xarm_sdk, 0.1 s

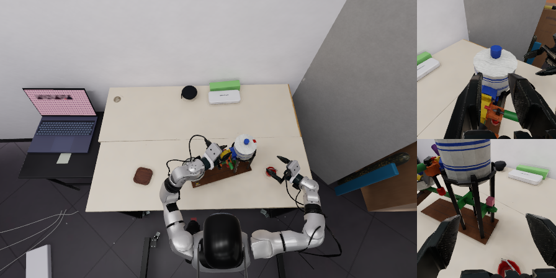R 330 -255 203, 69 69 -22, 70 -71 -3, 80. L 350 -36 328, 56 -79 -26, -81 -58 1, 30. Camera 20 39 1116, 44 0 -90, -2 -100 -1
right.set_servo_cartesian([329.7, -255.4, 202.6, -171.0, -77.4, 36.0])
right.set_gripper_position(836)
left.set_servo_cartesian([350.1, -35.5, 328.0, 178.6, -75.1, -52.9])
left.set_gripper_position(312)

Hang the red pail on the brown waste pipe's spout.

right.set_servo_cartesian([318.7, -281.2, 172.5, -173.1, -77.5, 33.0])
right.set_gripper_position(850)
left.set_servo_cartesian([350.0, -35.6, 328.0, 178.7, -75.1, -53.1])
left.set_gripper_position(315)
